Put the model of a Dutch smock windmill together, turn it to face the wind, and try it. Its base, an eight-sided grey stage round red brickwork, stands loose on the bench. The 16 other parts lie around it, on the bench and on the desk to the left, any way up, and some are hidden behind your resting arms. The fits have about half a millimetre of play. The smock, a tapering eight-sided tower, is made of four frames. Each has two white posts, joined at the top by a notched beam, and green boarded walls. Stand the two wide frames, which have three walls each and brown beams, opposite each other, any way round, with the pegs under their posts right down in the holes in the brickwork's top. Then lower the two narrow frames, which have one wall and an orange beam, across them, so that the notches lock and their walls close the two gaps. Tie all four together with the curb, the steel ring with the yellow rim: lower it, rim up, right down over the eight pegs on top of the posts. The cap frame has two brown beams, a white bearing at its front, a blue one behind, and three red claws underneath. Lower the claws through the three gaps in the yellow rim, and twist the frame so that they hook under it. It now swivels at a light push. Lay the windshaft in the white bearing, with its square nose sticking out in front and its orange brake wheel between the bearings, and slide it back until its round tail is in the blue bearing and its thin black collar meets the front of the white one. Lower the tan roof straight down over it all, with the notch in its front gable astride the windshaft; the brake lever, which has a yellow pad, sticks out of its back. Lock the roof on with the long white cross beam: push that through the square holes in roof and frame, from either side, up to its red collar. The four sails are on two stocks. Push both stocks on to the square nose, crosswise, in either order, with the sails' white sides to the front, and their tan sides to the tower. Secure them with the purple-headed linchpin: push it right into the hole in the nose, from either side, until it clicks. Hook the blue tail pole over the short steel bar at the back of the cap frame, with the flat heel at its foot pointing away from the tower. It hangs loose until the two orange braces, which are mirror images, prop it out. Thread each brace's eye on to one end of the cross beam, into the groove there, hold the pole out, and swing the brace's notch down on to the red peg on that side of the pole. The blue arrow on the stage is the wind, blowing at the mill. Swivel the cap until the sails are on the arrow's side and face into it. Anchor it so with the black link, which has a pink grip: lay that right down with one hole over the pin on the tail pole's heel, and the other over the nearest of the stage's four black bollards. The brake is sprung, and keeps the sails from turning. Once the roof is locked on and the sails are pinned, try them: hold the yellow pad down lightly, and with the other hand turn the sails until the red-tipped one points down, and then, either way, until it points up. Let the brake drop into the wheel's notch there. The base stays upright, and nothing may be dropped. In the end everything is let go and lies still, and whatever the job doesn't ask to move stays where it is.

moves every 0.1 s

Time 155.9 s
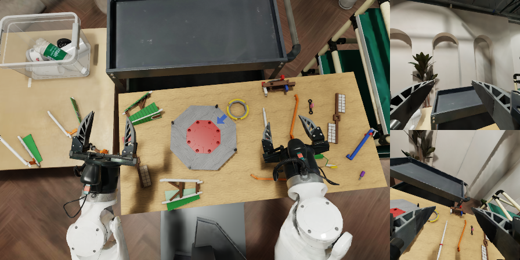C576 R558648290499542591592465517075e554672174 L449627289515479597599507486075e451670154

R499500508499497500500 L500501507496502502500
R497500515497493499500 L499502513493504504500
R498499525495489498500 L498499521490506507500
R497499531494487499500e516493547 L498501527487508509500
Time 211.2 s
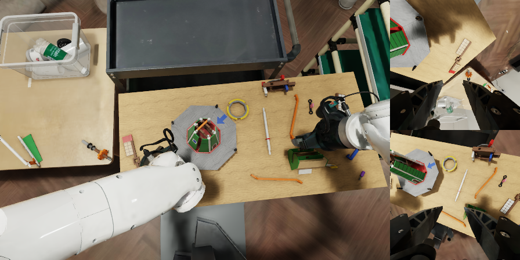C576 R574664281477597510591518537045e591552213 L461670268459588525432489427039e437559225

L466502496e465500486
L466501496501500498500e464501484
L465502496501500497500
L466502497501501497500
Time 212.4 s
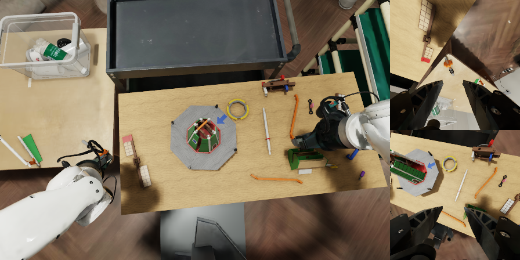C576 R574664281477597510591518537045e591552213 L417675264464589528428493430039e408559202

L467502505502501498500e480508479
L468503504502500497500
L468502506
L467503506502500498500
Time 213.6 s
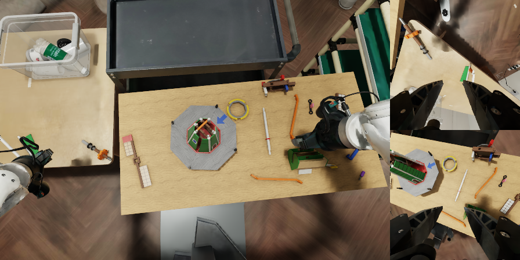C576 R575664281477597510591518537045e591552213 L375680270470590532426499433039e397567191

L466507507
L466507506501501499500
L467507507
L466507507
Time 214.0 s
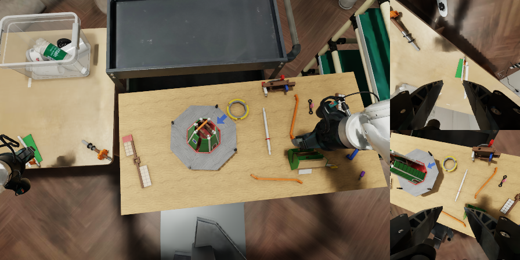C576 R575664281477597510591518537045e591552213 L361682272471590533425500434039e395572192

L469507506500500499500
L474507504
L479506503500500499500
L489504502
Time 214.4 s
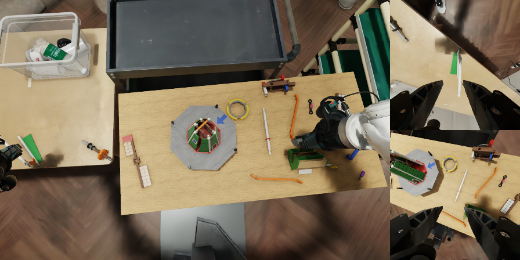C576 R575664281477597510591518537045e591552213 L351684274472590533424501435039e394577195

L490503501
L491503502
L489503502
L492503502501501499500
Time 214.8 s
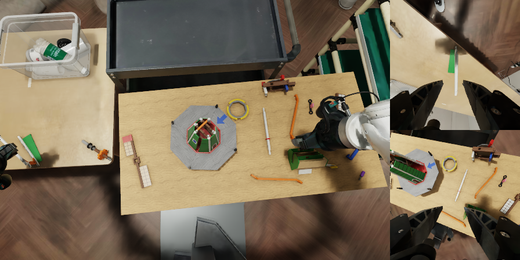C576 R575664281477597510591518537045e591552213 L347684275472590534424501435039e394579196

L493502501
L493502500
L494502502
L494502502
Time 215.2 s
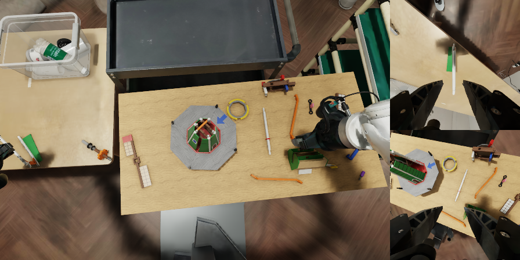C576 R575664281477597510591518537045e591552213 L345685275473590534424502435039e394580197

L497502500
hold
hold
hold
L498513506500500500491
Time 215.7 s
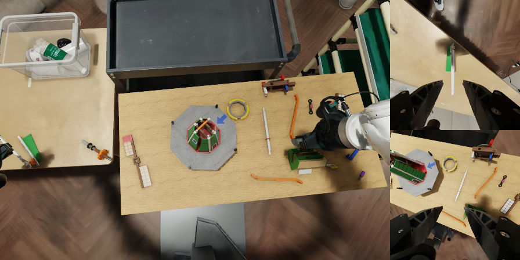C576 R575664281477597510591518537045e591552213 L344686276473590535424502435037e394582199

L496525511499500500491
L493530507498500501495
L493529505
L495520503
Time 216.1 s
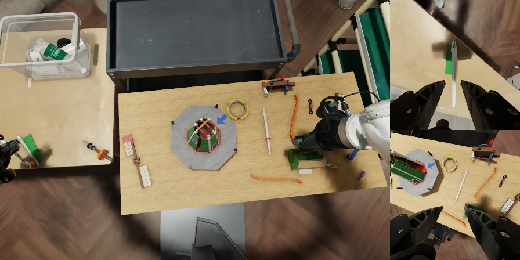C576 R575664281477597510591518537045e591552213 L342696280473590534424502435031e396589206

L497512502
L499505503
L500502502
L500500501500500500469
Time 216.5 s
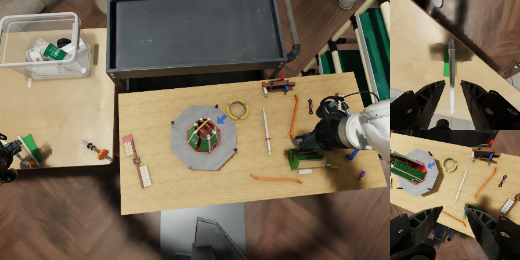C576 R575664281477597510591518537045e591552213 L341698280472590533424501435023e397592208

L501500502500500500469
L501500502500500500484
L501500501500500500492
L501500501500500500492
L501499501500500500492
L501488501
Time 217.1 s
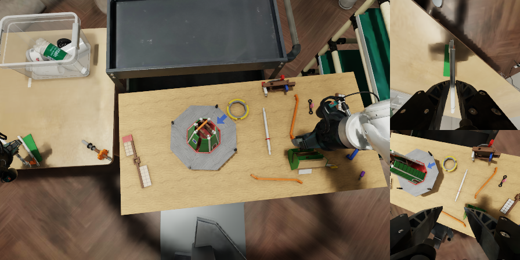C576 R575664281477597510591518537045e591552213 L341697280472590533424500435009e397591208

L501477501
L499470502
L500470502
L500482502
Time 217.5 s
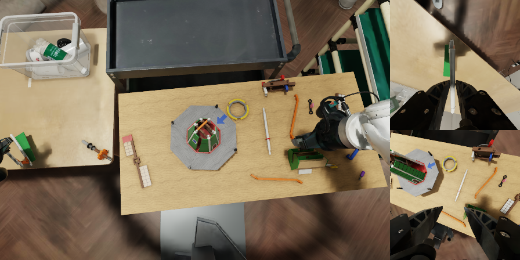C576 R575664281477597510591518537045e591552213 L341687280472590533424500435009e396586204

L500493503e497499494
Le497502495
hold
L499501498
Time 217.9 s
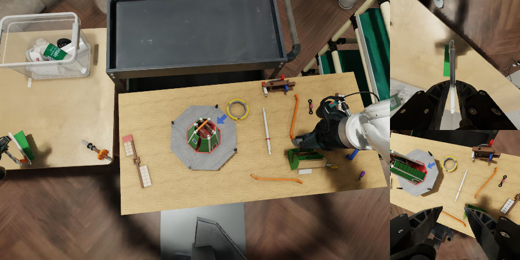C576 R575664281477597510591518537045e591552213 L341686281472590534424501435009e395585203

hold
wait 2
R494497499500497500490 L508499499501498498492
R487494498501493500490 L516498498501497495492
R477489498501488501494 L527495497502496492492
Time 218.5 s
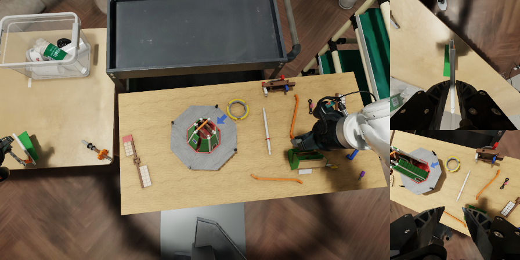C576 R571663280476597509588518543036e590551213 L346686280475591533426504433009e394584200

R471486497501486501500 L532494496503494491492
R469485497502485501500 L536493498504494490492
R469486496502484501500 L535493497503494490492
R470487496501485501500 L535493497502494490492
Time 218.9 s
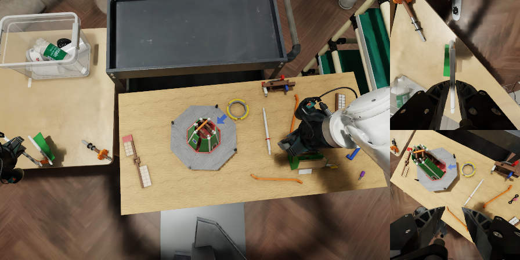C576 R559657278473596505577518562035e587549212 L360684278485593534434516427009e392581193

R470486496501485501500 L536493497502494490492
R470486496501484501500e498498499 L536493497502494490492e492503480
R470486496501484500500e498499500 L535493497502494490492e492505480
R470486496501485501500 L536493498502493489492
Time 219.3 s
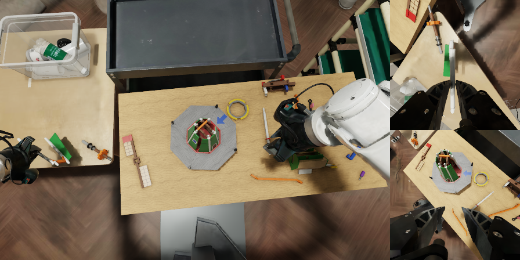C576 R547651276471596500560518578035e584547212 L374682276494593535444526422009e390581186

R470486497502485501500 L536493497501494489492
R470486498502485501500 L536493497501494490492
R471486497502485501500 L535493497500494490492
R471486497502485501500 L536493496499494490492
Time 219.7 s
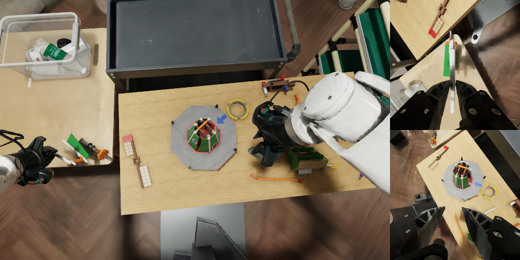C576 R534646274470595495541517590035e580546213 L389680275505593535456534417009e389582182

R471486497501485500500 L535494496499494490492
R471486497501485500500e492501507 L536494496498495489492
R470486497502485501500e495503507 L535494496497495490492
R470486497501485502500 L535494496497495490492
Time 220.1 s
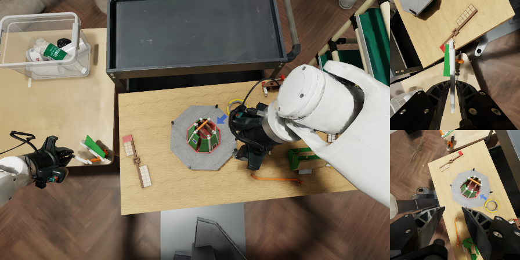C576 R522640272471595490520516597035e575546215 L404678274516593533468537413010e389582181

R470486497501484501500 L535495495497495490492
R470491497502485500500 L535495495496495490492
R469495497502486501500 L536494495495495489492
R477510495501491501500e495508512 L534496494494495490492
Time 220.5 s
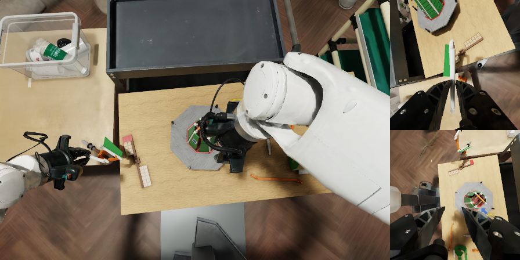C576 R510637270472595487500514599035e569546218 L419675272529591530481536409010e389583181

R484523496500496500500e500512514 L534497494494496490492
R493517495 L535497493494497490492
R498505497 L534498493493496490492
L534497493492496490492
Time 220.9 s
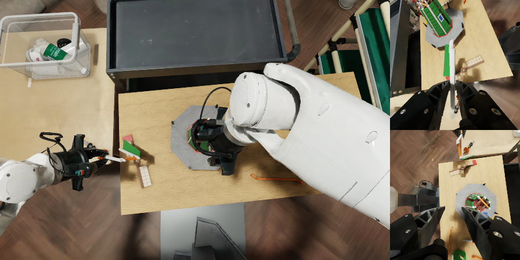C576 R508642269473595485497515599035e569548221 L433673271542588525493530405010e389582184

L534497492492497490492
L534498492492498491492e502502511
L534498493492498491492e503502512
L534499492491498490492
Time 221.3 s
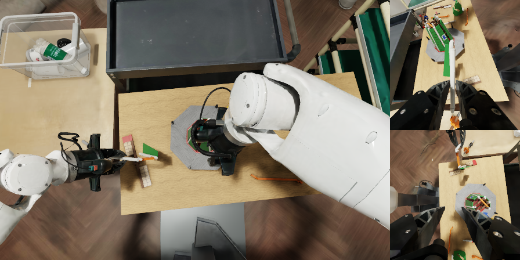C576 R507642269473595485497515599035e569548221 L448671269554582517500521402010e391582189

L534498492491498490492
L534497493491498490492
L534498494490498490492
L534498494490499491492
